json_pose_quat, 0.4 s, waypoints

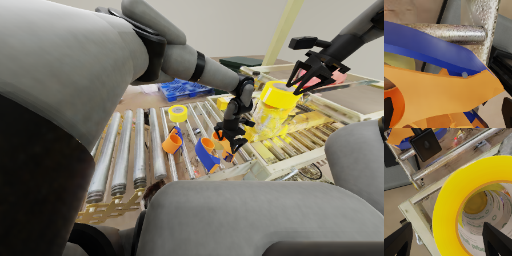R 409 -279 311, 9 33 -94, 97 -24 1, 60. L 348 -100 80, -20 -7 -98, -91 -35 21, 89. Base. Camera 60 61 452, 72 -2 -69, 0 -100 2
{"right": {"position": [0.409, -0.279, 0.311], "rotation": [0.101, -0.775, -0.608, -0.139], "gripper": 0.060}, "left": {"position": [0.348, -0.100, 0.080], "rotation": [0.086, 0.820, -0.563, -0.063], "gripper": 0.089}, "base": [0.000, 0.000, 0.000]}

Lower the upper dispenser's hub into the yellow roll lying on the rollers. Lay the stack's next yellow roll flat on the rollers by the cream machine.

{"right": {"position": [0.411, -0.269, 0.286], "rotation": [0.102, -0.776, -0.607, -0.140]}, "left": {"position": [0.339, -0.106, 0.071], "rotation": [0.034, 0.822, -0.568, -0.022]}}
